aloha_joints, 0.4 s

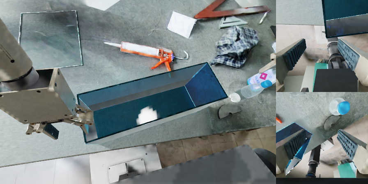R joints 82 35 91 80 -43 73 35, 370 -573 255, -8 15 -99, -72 -69 -5, 62. L joints -62 104 3 -74 -146 91 -83, 317 105 286, -28 2 -96, -5 -100 -1, 62. Base. Head -14 69. Camera 260 -15 631, 35 -17 -92, -22 -97 9
[-1.080, 1.812, 0.054, -1.287, -2.553, 1.596, -1.455, 0.82, 1.439, 0.619, 1.595, 1.398, -0.746, 1.269, 0.614, 0.82, 0.000, 0.000, 0.000, -0.247, 1.200]

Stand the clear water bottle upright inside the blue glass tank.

[-1.080, 1.812, 0.054, -1.287, -2.553, 1.596, -1.455, 0.82, 1.436, 0.515, 1.440, 1.249, -0.738, 1.264, 0.604, 0.82, 0.000, 0.000, -0.003, -0.247, 1.200]
